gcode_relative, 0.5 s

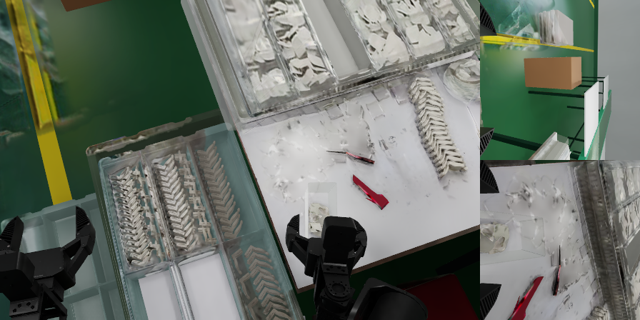R 345 -244 49, 76 -31 -57, -38 -92 0, 94. L 474 223 187, 95 -15 -28, -15 -99 2, 94. Camera 136 -1 969, 38 -13 -92, -32 -95 0

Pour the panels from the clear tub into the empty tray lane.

T1 G91 G1 X-0.8 Y0.3 Z-1.6 A0.0 B0.0 C0.0 S54.5
